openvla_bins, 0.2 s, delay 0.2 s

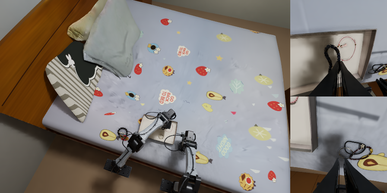R 293 399 1240, 1 36 93, 99 9 -5, 13. L 166 247 1309, 19 42 89, 94 19 -29, 7. Camera 1375, 0 -43 -90

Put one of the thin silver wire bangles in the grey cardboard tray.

128 127 128 128 129 128 34 129 129 130 129 127 129 5
